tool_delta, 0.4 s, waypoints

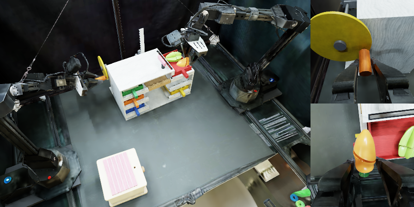R 139 634 697, -14 99 -5, -37 0 93, 35. L -253 731 675, 82 35 45, 48 1 -88, 20. Camera 889, 0 80 59, 100 0 0

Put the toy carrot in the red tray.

R502543497490507545493 L500500500500500500493
